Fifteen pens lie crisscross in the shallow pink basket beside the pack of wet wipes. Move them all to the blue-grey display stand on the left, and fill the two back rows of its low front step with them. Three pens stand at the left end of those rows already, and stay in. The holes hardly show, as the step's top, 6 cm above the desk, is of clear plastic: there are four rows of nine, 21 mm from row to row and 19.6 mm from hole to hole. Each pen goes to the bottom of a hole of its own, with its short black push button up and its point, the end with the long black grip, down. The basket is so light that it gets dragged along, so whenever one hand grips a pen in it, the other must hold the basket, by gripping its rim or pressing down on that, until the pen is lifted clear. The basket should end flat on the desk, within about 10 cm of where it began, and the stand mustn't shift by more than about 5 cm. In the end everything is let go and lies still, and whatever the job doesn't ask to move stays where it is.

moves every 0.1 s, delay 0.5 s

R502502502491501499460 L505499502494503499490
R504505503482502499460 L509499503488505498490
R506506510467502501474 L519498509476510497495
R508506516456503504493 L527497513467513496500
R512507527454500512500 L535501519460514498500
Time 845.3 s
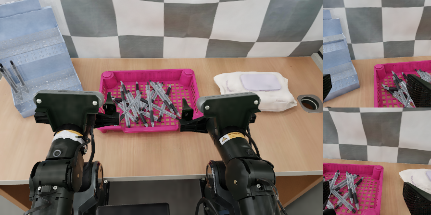C552 R528614343482526595598505517100 L459609343497522597600506502100

R512508534456496520500 L540507523456514500500
R509506533469494522500 L541515524456511505500
R507504528479495520500 L541521523458510509500
R504503515489497513500 L536521517468507509500
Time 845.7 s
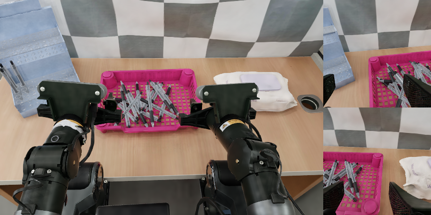C552 R530617345485557581599510512060 L463610345506545589600504491090

R501500507495498506500 L527518512476505509500
R499499502499499503500 L515511506487503506500
R499498501 L507504503494501503500
R499498501 L502500502
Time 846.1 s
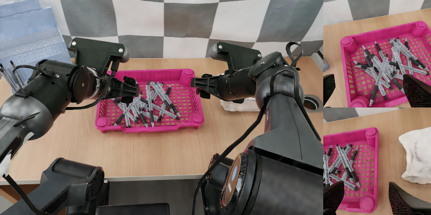C552 R534620356468581550594534504060 L477614354515582555597498475090

R499498501 L501499502
R500498501 L501499502
L501499502
hold
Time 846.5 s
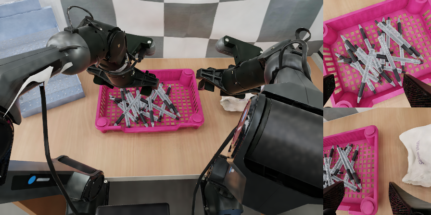C552 R535620357465581547592538503060 L483619356511593535596500471090

hold
hold
hold
hold
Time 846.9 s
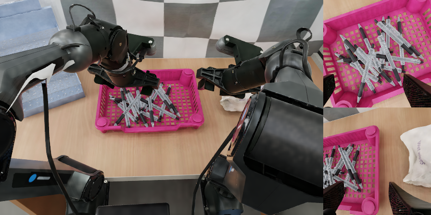C552 R534620357464581546592539504060 L483619357510593535596500471090

R496513501500499500474 L505501501494495498470
R492527502501499500474 L510503503488489496470
R489541501501499500486 L520505505476480493484
R490548500 L529507506468473490500
R492543499 L528507504469475490500
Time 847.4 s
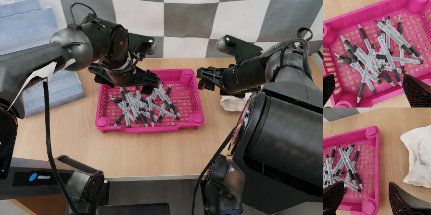C552 R534620357464581547592539504060 L483619357510593535596500471090

R494536499501501497500 L524506501474480492500
R496526499500501497500 L514503498484488495500
R498520498 L507501497492494497500
R499512497 L502499498497497498500
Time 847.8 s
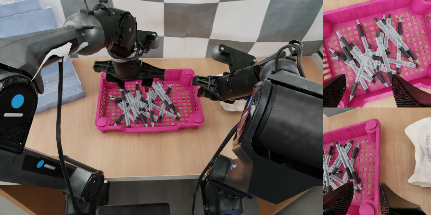C552 R531630358461580546591542505034 L489621360510598516599492488060

R499508497
R499505496499500499471
R499505496499500499471
R499504495499500499485
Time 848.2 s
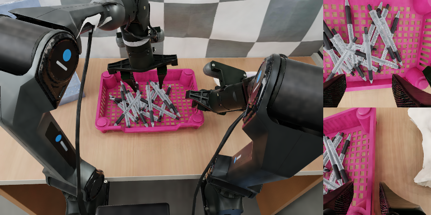C552 R530639358463580547592540504034 L494623361514599497599486507060

R499504496
R499504496
R499504496
R499504496
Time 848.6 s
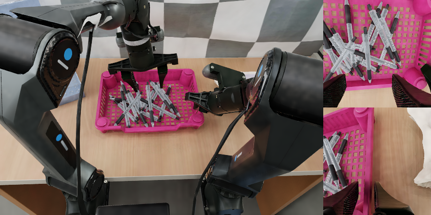C552 R530640358463580548592540504007 L494622361515599497599485509060

R499504496
R499504496
R499504496
R499504495
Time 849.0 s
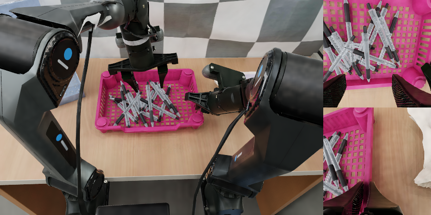C552 R530640358464580548592539504007 L494622361516599497598485509060

R499504495
R499504495
R499504496
R499504496
R499503496
R499503496
R499503496 L500511496498501501460
R499503496 L501522492497501502460
R499503496 L501534491496502502474
R499503496 L502541493496502502494
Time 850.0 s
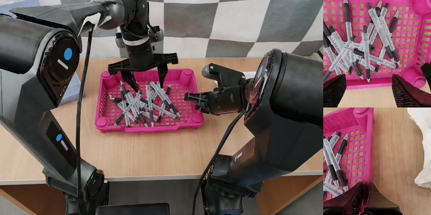C552 R530640358464580549592539504007 L494622361516599497598485509060

R499503496 L503539499
R499503496 L504535502
R499503496 L503527504
R499503497 L503522504
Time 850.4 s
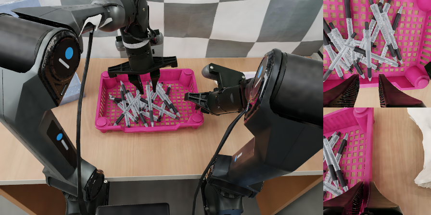C552 R530640358464580549592539504007 L494627358514599493599487510020

R499503497 L502514502
R499503497 L502509501
R499503497 L501505500
R499503497 L501504499
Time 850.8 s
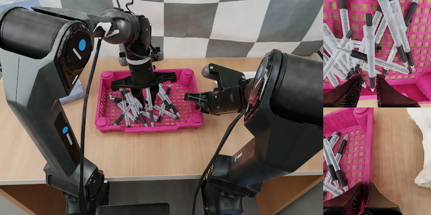C552 R530640358464580549592539504007 L494638358513599490599488510020

R499503497 L501504499
R499503497 L501504499
R499503497 L501503499
R499503497 L501502499
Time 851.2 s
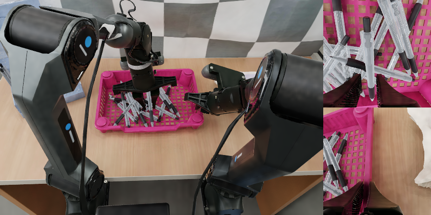C552 R530640358464580549592539504007 L494640359513599491599488509020

R499503497
R499503497
R499503497
R499503497
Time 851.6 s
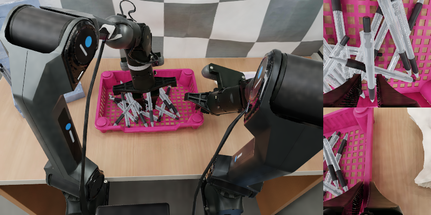C552 R530640358464580549592539504007 L494641359513599491599488509020

R499503497 L500500500500499500487
R499503497 L500500500500499500487
R499503497
R499503497
R499503497
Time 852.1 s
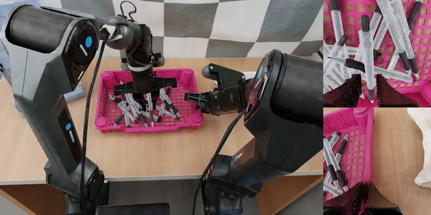C552 R530640358464580549592539504007 L495641359513599491599488508020

R499503497
R499503497 L499490501
R499503497 L500479502
R499503497 L498467502
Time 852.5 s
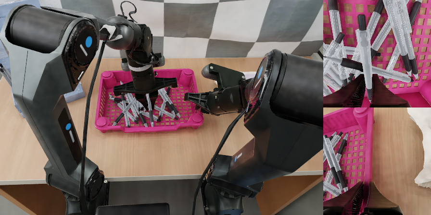C552 R530640358464580549592539504007 L495641359513599491599487508009

R499503497 L497457503501499500500
R499503497 L475459507509492497500
R499503497 L454464512516485494500
R499503497 L437469522528480493500
R499503497 L431472530538479494500
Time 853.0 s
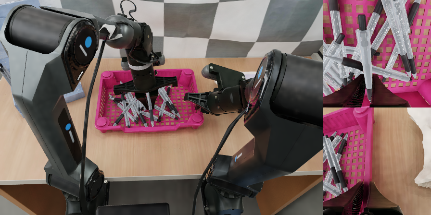C552 R530640358464580549592539504007 L495638359514599491599487509009

R499503497 L430471538546481499500
R499503497 L429469543549482505500
R499503497 L425468540546483513500
R499503497 L421467535542483519500
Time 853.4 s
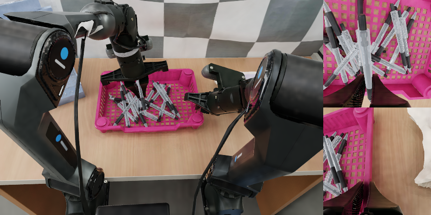C552 R530640358464580549592539504007 L483627361519598506596481521009

R499503497 L417469524535481525500
R499503497 L413471514529479528500
R499503497 L413474500522478530500
R499503497 L413477490517477532500
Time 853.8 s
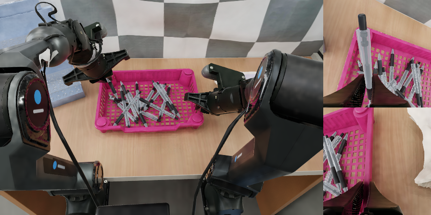C552 R530640358464580549592539504007 L460620372510583555591470529009

R499503497 L423487489510480529500
R499503497 L432497491506483523500
R499503497 L454502500504490513500
R499503497 L471503508503497507500
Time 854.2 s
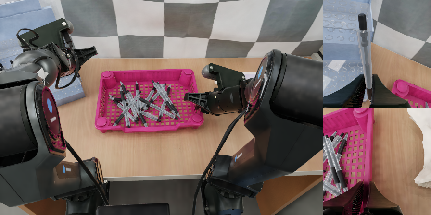C552 R530640358464580549592539504007 L433614377475558577590483541009

R499503497 L486500509503500504500
R499503497 L492495507503501503500
R499503497 L495490505503500502500
R499503497 L495490504503500502500
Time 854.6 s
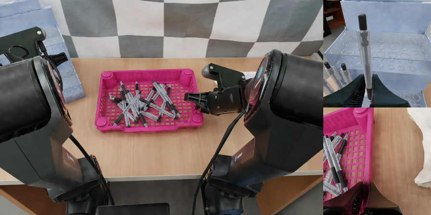C552 R530640358464580549592539504007 L410613373447543573581502558009

R499503497 L496491504502500502500
R499503497 L496490504502500502500
R499503497 L497492504
R499503497 L498494502
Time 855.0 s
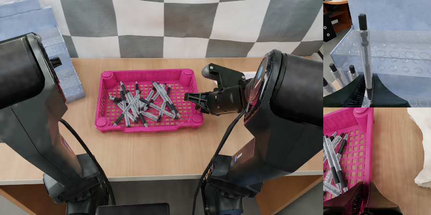C552 R530640358464580549592539504007 L408616374447542573582504557009

R499503497 L499497501
R499503497
R499503497
R499503497
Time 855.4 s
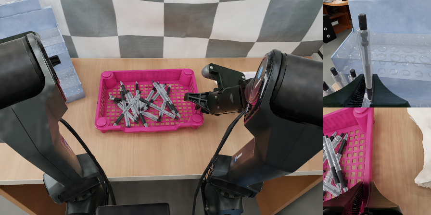C552 R530640358464580549592539504007 L408614375446541574582503558009

R499503497 L499501501500499501500
R499503497 L498503502500498502500
R499503497 L498504502
R499503497 L500505501
R499503497 L501507500
R499503497 L502510499
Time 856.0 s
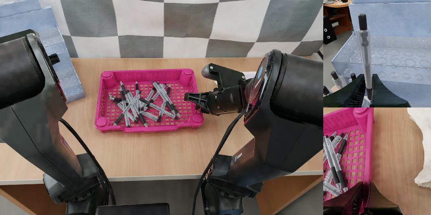C552 R530640358464580549592539504007 L407614376446540574582504557009

R499503497 L502513499
R499503497 L503515498
R499503497 L504515497
R499503497 L504515497
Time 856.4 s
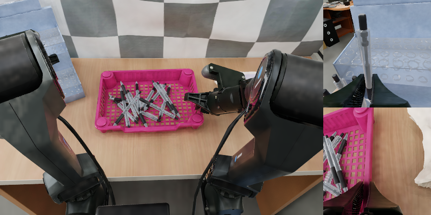C552 R530640358464580549592539504007 L406614376444538573581506559009

R499503497 L503516498
R499503497 L503516498500500497500
R499503497 L502516497
R499503496 L502516496
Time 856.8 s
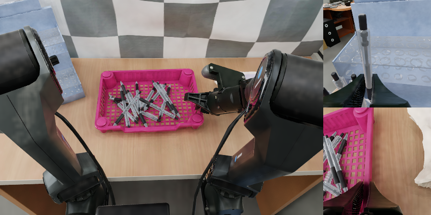C552 R530640358464580549592539504007 L406616376443537573580506559009

R499503497 L502516496
R499503497 L502515496
R499503497 L502515496
R499503497 L502515496500500497500
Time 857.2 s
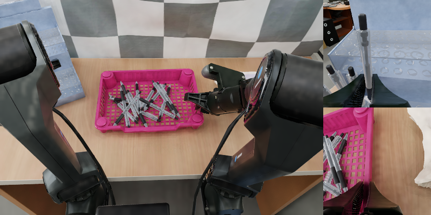C552 R530640358464580549592539504007 L406619376444537574581505559009

R499503496 L502515497500500496500
R499503497 L502515497500500496500
R499503497 L502515497500500496500
R499503497 L502515497500500496500
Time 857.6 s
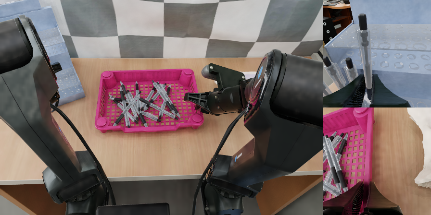C552 R530640358464580549592539504007 L406622376444537574581505559009

R499503497 L502515497500500496500
R499503497 L502515496501500496500
R499503497 L502515496501500496500
R499503497 L503514497501500496500
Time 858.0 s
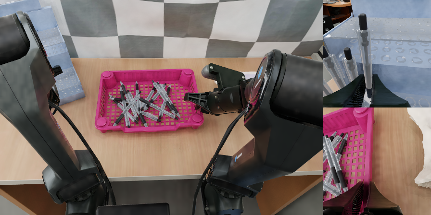C552 R530640358464580549592539504007 L406625376445538574581503559009

R499503497 L503511497500500497500
R499503497 L503508497
R499503497 L503506497
R499503496 L503506497
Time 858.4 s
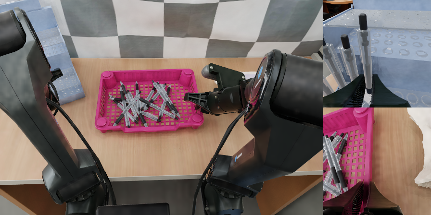C552 R530640358464580549592539504007 L405628376446538575581500559009

R499503497 L503506496
R499503497 L503506497
R499503497 L503505497
R499503497 L502504498
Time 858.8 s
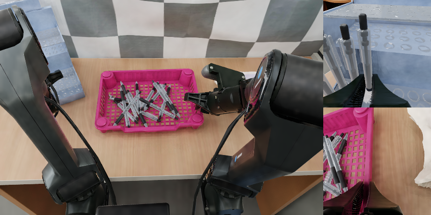C552 R530640358465580549592539504007 L405629376446538575581499559009

R499503497 L501502499
R500503497
R499503497
R499503497 L500501499499500499505
R499503497 L500501499499500499505
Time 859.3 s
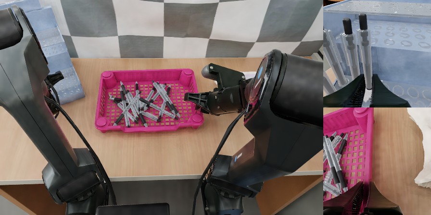C552 R530640358465580549592539504007 L406630375446539575581498559009

R499503497
R499503497
R499503497
R499503497
R499503497 L506495493
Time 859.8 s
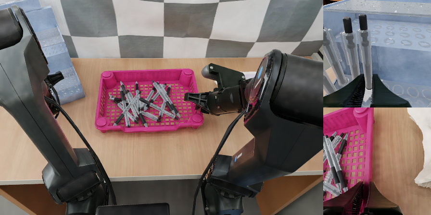C552 R530640358465580549592539504007 L406630375446539575581497559013

R499503497 L512491486500501501500
R499503497 L526483493494510507512
R499503497 L538478504487518512512
R499503497 L550475519480529519534
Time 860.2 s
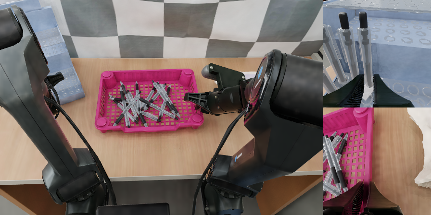C552 R530640358465580549592539504007 L406631375447541574581497559013

R499503497 L556476527476535522529
R499503497 L559477527476538523521
R499503497 L562479523476540522508
R499503497 L564485515476541521500
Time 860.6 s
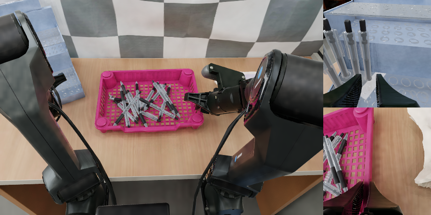C552 R530640358465580549592539504007 L413626373451542577585504552024

R499503497 L565489509477542520500
R499503497 L564495502477543519500
R499503497 L563499497477544518500
R499503497 L563502491477545515500
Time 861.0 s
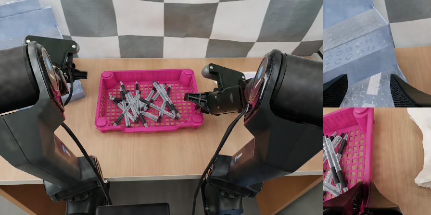C552 R530640358465580549592539504007 L432620381473554580593535507059

R499503497 L561506488477545513500
R499503497 L559511482476545512500
R499503496 L557513479476546510500
R499503497 L554513474476546509500
